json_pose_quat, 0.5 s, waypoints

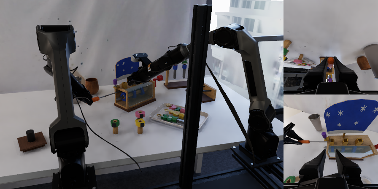R 423 44 151, 64 49 -59, 55 -83 -10, 28. L 398 249 85, 31 -48 -82, 85 53 1, 17. Camera -578 232 528, 90 -20 -40, -22 -98 0
{"right": {"position": [0.423, 0.044, 0.151], "rotation": [0.173, -0.859, -0.235, -0.421], "gripper": 0.028}, "left": {"position": [0.398, 0.249, 0.085], "rotation": [0.264, 0.465, 0.833, -0.142], "gripper": 0.017}}

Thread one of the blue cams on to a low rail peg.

{"right": {"position": [0.407, 0.109, 0.107], "rotation": [0.097, -0.899, -0.257, -0.341]}, "left": {"position": [0.405, 0.251, 0.075], "rotation": [0.271, 0.463, 0.833, -0.132], "gripper": 0.000}}
